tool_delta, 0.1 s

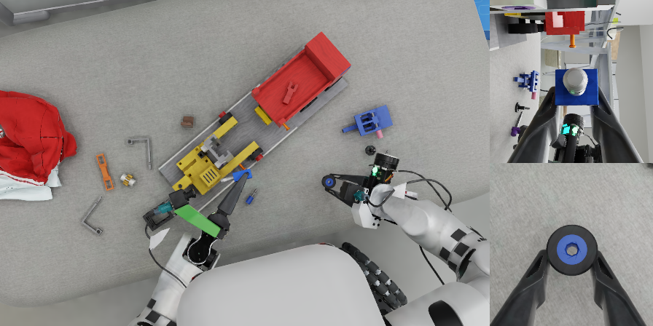R 175 983 51, -71 63 31, 28 -15 95, 25. L 0 910 53, 51 0 86, 3 -100 -1, 19. Camera 1023, 1 100 9, 100 -1 0

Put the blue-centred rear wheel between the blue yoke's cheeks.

R524506513499501503475 L500500500500500500481
